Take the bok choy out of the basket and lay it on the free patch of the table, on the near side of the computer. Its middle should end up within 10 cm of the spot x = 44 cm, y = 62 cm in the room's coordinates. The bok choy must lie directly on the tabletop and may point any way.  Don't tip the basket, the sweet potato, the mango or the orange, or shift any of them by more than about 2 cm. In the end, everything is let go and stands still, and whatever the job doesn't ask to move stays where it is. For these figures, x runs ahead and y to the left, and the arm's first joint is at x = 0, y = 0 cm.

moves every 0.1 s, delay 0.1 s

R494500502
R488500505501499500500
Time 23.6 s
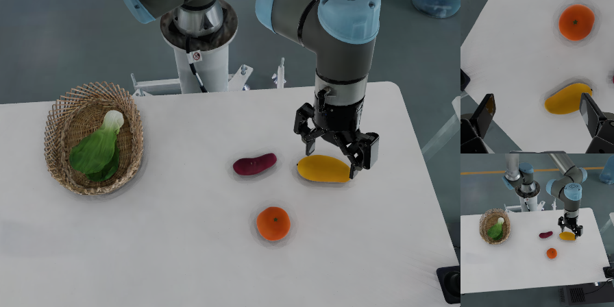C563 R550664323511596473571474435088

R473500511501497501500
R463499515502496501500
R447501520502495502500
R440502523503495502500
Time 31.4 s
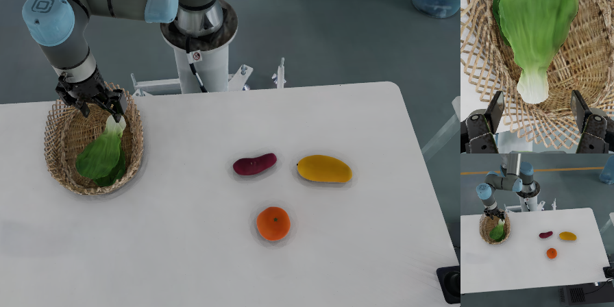C563 R430692370500600501598500479072

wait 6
R500507500
R500513500
R500525500
R500532500
R500532500
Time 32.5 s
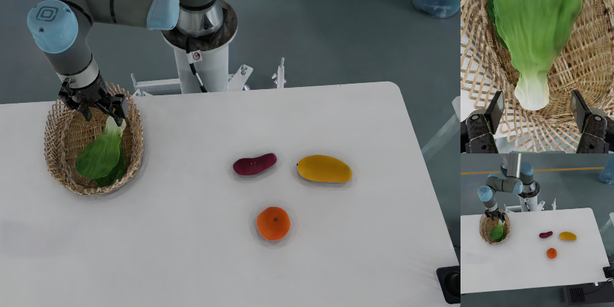C563 R430700371500600501598500479072

R500526500
R500521500
R500520500
R500516499500500500484
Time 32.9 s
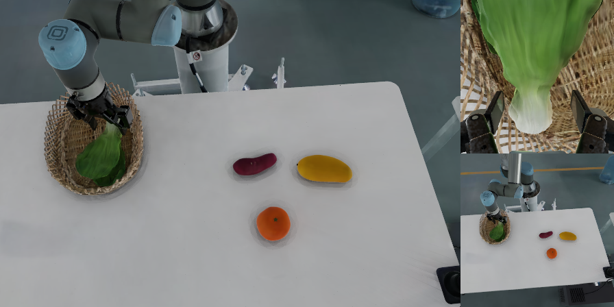C563 R430709371500600501598500479072

R500512499500500500484
R500508500500500500460
R500505500499500500460
R500502500499500500460
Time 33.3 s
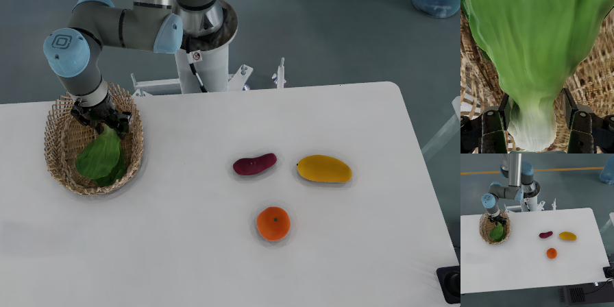C563 R430712371500600501598500479047

R500500500500500500461
R501500500500500500462
R501500500500500500462
hold
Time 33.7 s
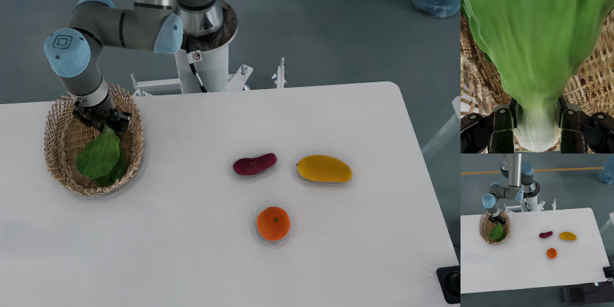C563 R430712371500600501598500479038

hold
hold
R500492499
R500485499
R500467499
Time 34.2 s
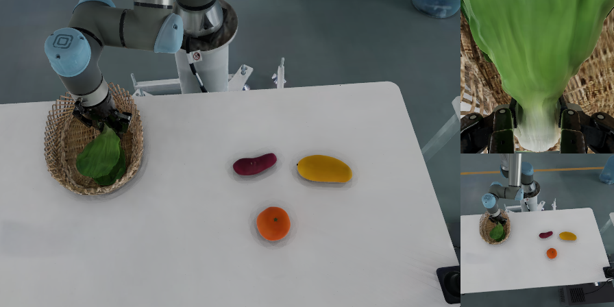C563 R430711371500600501598500479038

R500456499
R509442496
R517437493
R536443487
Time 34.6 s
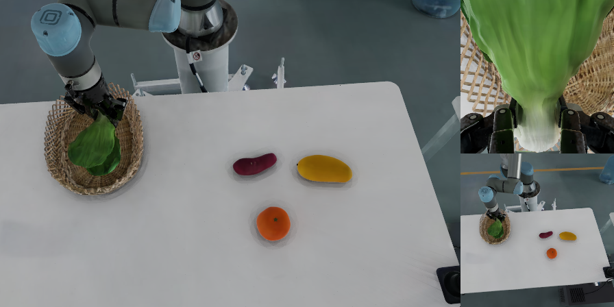C563 R432695370500600501598500479038

R548453483
R562469479
R564476479
R568486478
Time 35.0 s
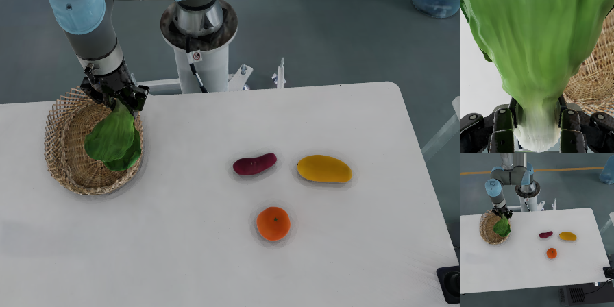C563 R452679363500600501598500479038

R568489478
R569495477
R569498478
R569501478
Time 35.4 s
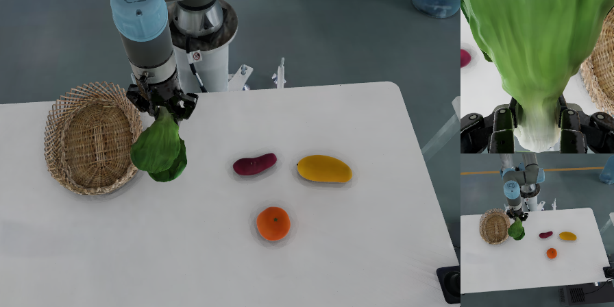C563 R474676356500600500598500479038

R569501477
R569502477
R570503477
R569506478
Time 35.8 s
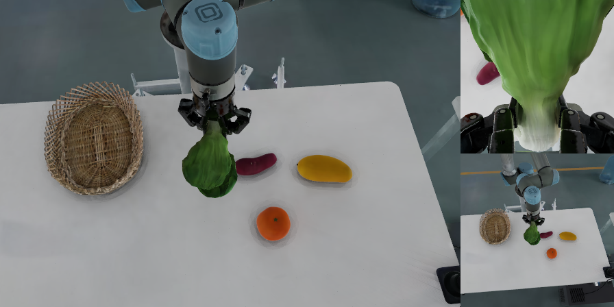C563 R499677348500600501598500479038

R569507477
R569509477
R569509477
R569512478
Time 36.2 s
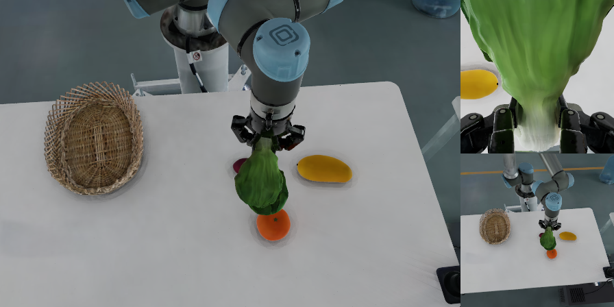C563 R524680339500600500598500479038

R568514478
R567518478
R567520478
R565524479
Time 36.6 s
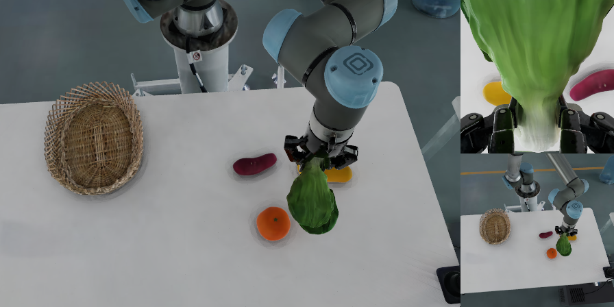C563 R548685331500600500598500479038

R565528480
R559536482
R555541482
R541543487
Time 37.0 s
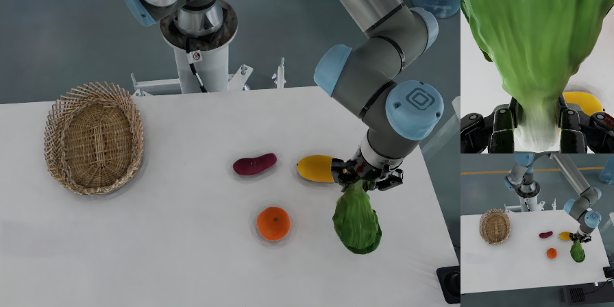C563 R571696324500600500598500479038

R531541490
R516533495
R510526496
R504519498
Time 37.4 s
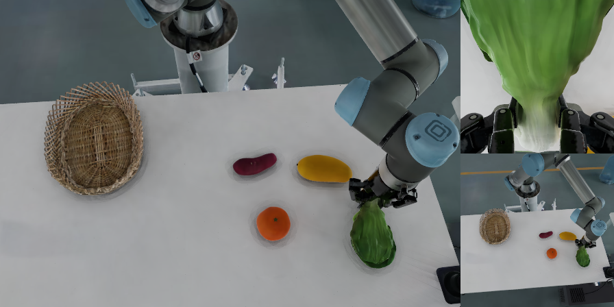C563 R581710320500600500598500479038

R502517499
R500511500
R500506500
hold
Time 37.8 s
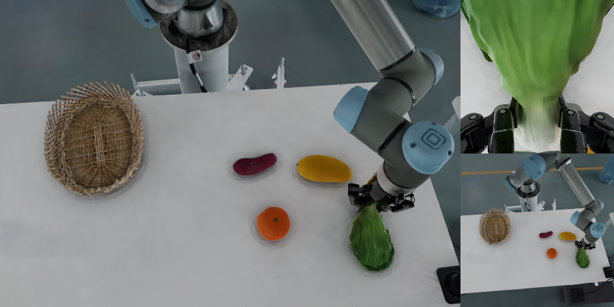C563 R582714320500600500598500479038

hold
hold
hold
R500500500500500500537
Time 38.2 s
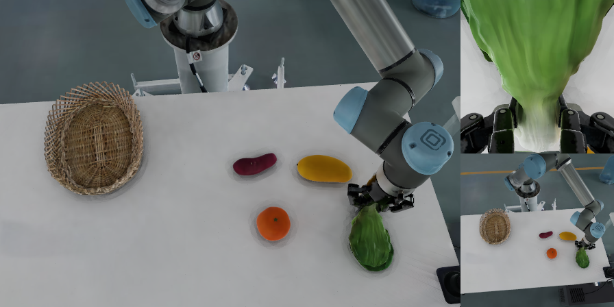C563 R582715320500600500598500479038

R500499500500500500537
R500498500500500500537
R500498500500500500528
R500493500500500500516
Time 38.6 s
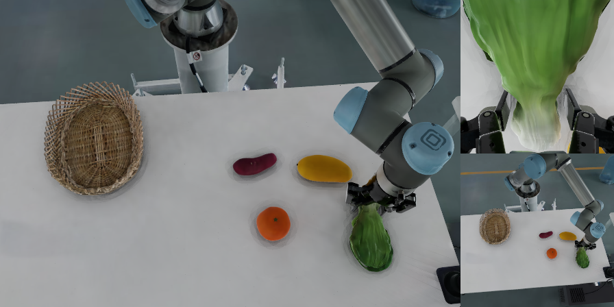C563 R582715320500600500598500479064

R500489500
R500474500
R500463499
R500447499
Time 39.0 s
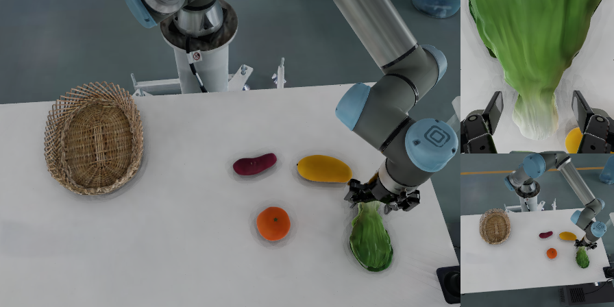C563 R582708320499600501598501479074

R500440499
R500442500
R500449500
R499465500
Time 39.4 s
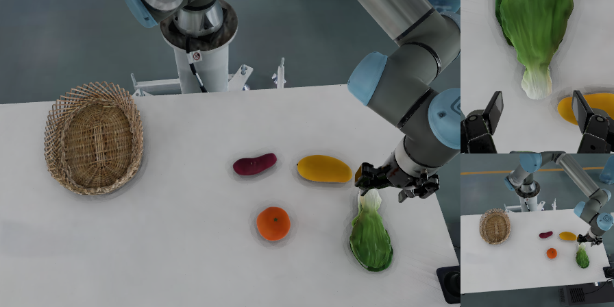C563 R582689320499600501598501479074

R500475500
R500488500
R500493500
R499497500
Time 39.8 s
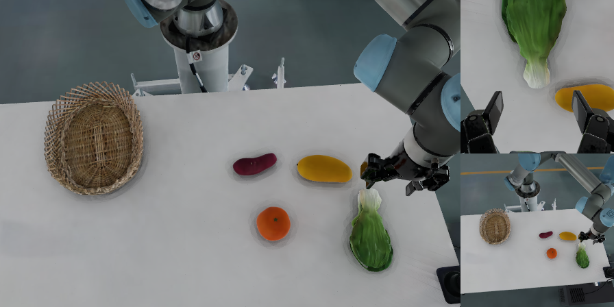C563 R582683320500600501598501479074

R499498500
R499498500
hold
hold
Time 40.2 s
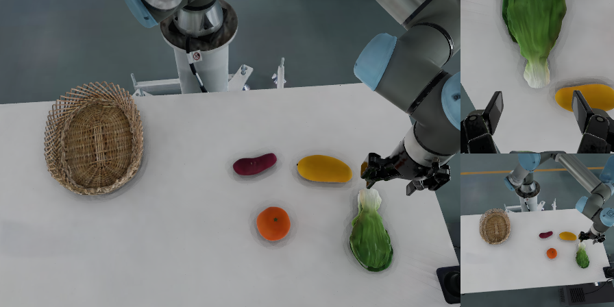C563 R582682320500600500598500479074

hold
hold
hold
hold
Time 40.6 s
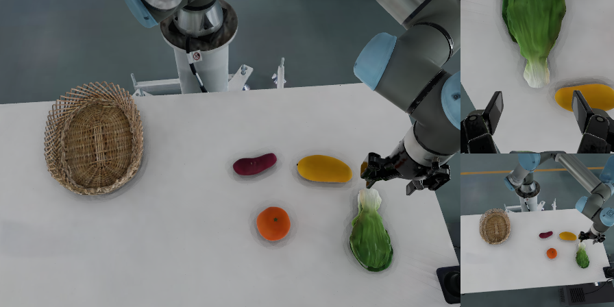C563 R582682320500600500598500479074

hold
hold
hold
hold
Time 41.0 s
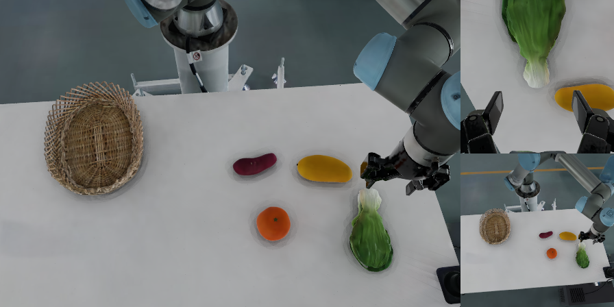C563 R582682320500600500598500479074

hold
hold
hold
hold
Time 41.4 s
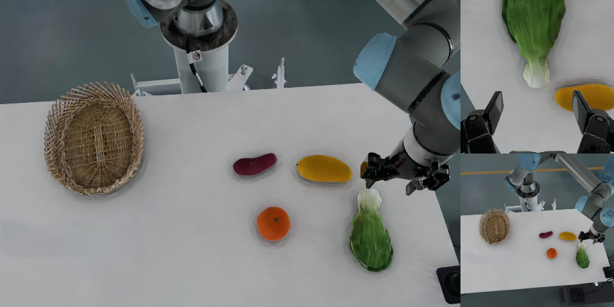C563 R582682320500600500598500479074

done
